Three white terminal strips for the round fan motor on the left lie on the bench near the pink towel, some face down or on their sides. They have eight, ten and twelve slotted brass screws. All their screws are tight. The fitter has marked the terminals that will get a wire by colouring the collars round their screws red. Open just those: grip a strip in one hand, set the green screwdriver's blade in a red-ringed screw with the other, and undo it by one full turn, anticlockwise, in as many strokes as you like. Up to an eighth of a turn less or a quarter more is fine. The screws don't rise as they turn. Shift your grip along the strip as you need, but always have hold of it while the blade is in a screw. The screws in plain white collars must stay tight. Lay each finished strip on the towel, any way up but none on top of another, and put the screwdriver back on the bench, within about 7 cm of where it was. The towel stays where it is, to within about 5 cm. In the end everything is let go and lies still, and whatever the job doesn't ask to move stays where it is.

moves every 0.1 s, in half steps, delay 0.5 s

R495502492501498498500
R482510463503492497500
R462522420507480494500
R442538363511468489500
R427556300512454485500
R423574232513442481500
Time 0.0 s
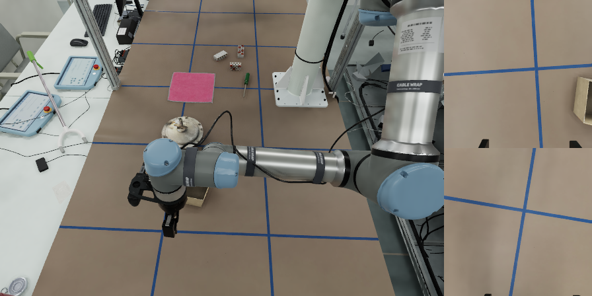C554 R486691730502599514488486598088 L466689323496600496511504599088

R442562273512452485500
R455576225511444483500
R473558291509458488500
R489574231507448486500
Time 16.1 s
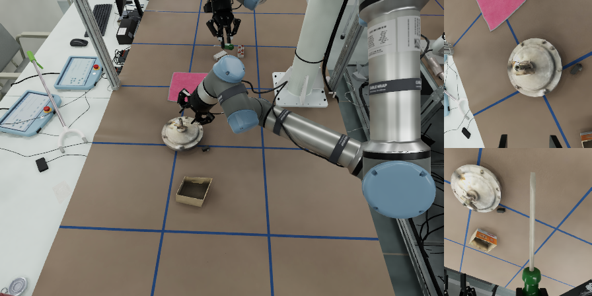C554 R504652480512576436593515535023 L469675415453584528568555451050

L627398635514572548500
L621400616515562546500
L616400601517558545500
L603410583516548538500
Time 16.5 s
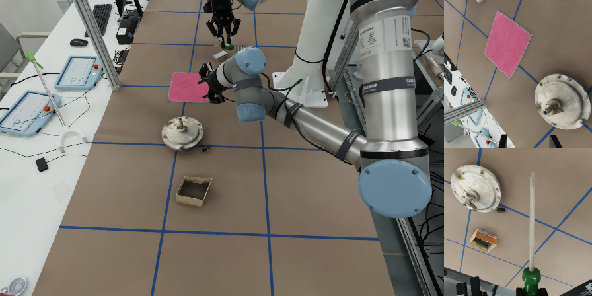C554 R504652480512576436593515535023 L483666439452573549529566431050

L579428562514536531500
L554452539510524519500
L532472523507514511500
L517486511502508505500
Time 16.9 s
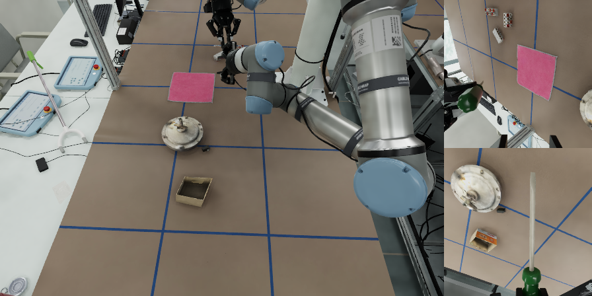C554 R504652480512576436593515535023 L498653457457559568492572431050

L509494505
L504498501
hold
hold
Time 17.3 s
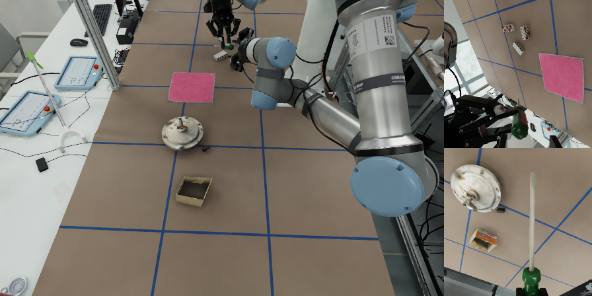C554 R504652480512576436593515535023 L509644465462550578471574439050

hold
hold
hold
L486514520
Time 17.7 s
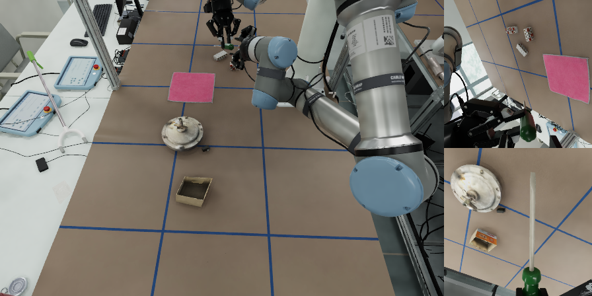C554 R504652480512576436593515535023 L510643466463548579468573440050

L462538563
L451552584
L457548574
L471536555
L484522532
L492512516
L495508507
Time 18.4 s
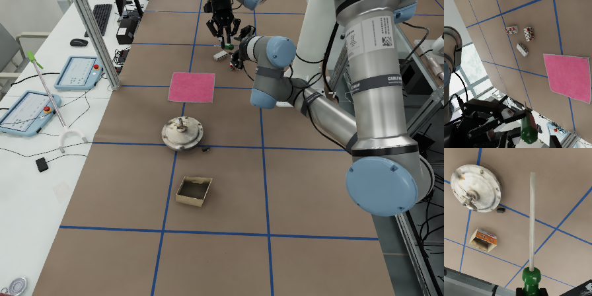C554 R504652480512576436593515535023 L509644469463548579468573440050

L499506504
L499504502
hold
hold
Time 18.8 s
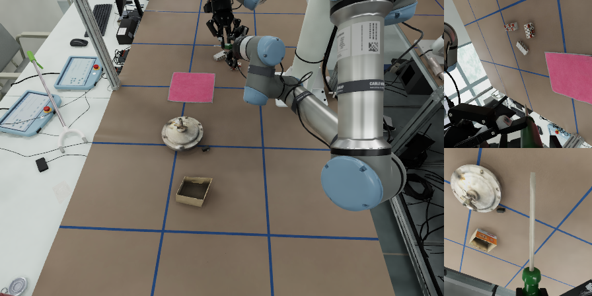C554 R504652480512576436593515535023 L504649476463548579468573440050

hold
hold
hold
L501500498500500500460
